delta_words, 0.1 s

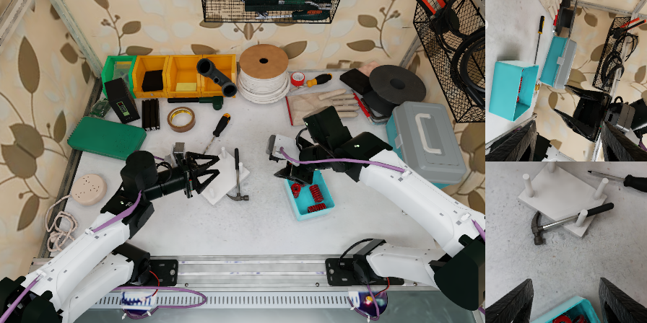R 74 657 348, -61 76 23, 22 -12 97, 47. L -93 635 341, 87 20 44, 9 -96 27, 47. Camera 840, -3 87 49, 100 4 0

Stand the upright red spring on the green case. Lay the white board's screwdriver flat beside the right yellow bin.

R right 51 down 14 near 15 tipnear 4 ccw 14 tipright 21 open 1 L up 3 away 1 tipaway 0 open 1
